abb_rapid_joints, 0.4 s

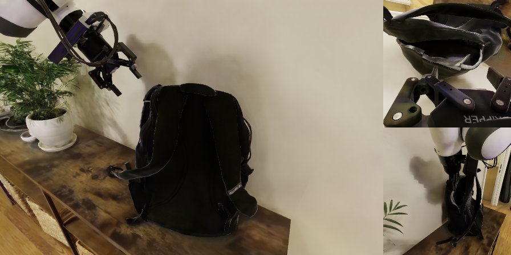R joints 6 27 14 -98 -53 114 27, 673 63 376, 21 -61 -77, -25 73 -64, 88. Camera 263 -345 554, 79 37 -49, 45 -89 5
MoveAbsJ [6.1,27.0,13.7,-98.2,-52.5,114.4,27.3], vmax, fine, tool0;
g_MoveTo 88.2;

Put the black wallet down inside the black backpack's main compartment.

MoveAbsJ [6.0,26.6,13.6,-98.7,-52.6,114.6,27.4], vmax, fine, tool0;
